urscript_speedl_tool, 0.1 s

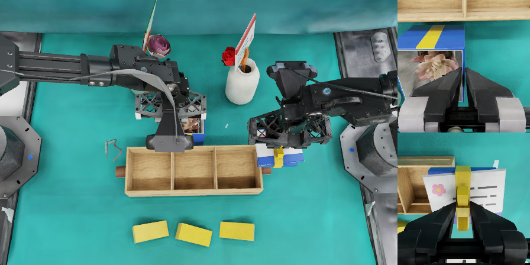R 181 671 212, 0 100 0, 100 0 1, 16. L -51 733 290, -4 100 -1, -100 -4 -1, 3. Camera 827, 1 94 33, 100 -2 0

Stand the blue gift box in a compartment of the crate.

speedl(in_tool([0.000, 0.000, 0.000, 0.00, 0.00, 0.00]), a=5) # right
rq_move(255) # right
speedl(in_tool([0.033, -0.002, -0.130, -0.03, 0.00, 0.00]), a=5) # left
rq_move(255) # left
